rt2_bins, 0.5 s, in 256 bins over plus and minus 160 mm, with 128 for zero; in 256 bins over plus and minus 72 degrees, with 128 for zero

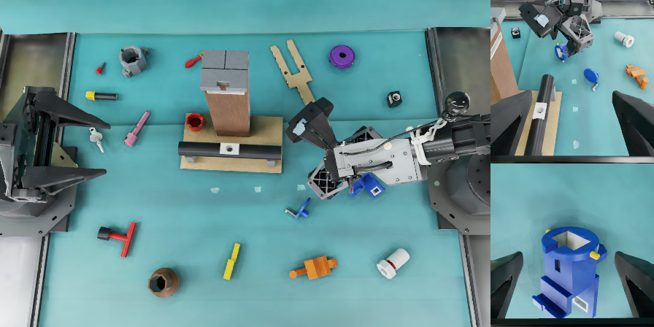R 35 -189 60, 23 -21 -95, 61 -73 31, 67. L -1 209 300, -1 -97 -23, -100 1 0, 60. Camera -158 -3 784, 26 2 -96, 0 -100 -2

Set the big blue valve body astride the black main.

0 131 125 113 128 128 128 0 128 128 128 128 128 128 29
